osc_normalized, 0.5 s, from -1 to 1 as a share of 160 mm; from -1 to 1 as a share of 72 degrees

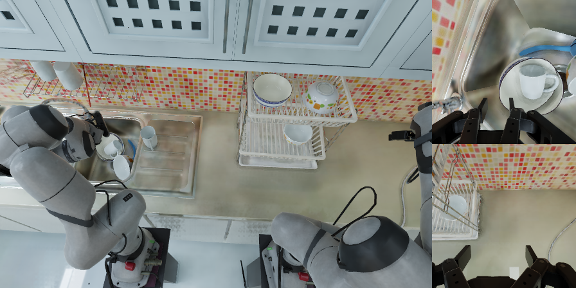R 348 -655 394, 48 -1 -88, -1 -100 0, 88. L 535 626 19, 48 11 -87, -77 -44 -47, 39. Camera -156 -5 1109, 52 1 -85, 5 -100 2

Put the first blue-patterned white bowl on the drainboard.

[0.000, 0.000, 0.000, 0.000, 0.000, 0.000, -0.99, 0.126, 0.025, -0.223, 0.012, 0.002, 0.006, 0.09]
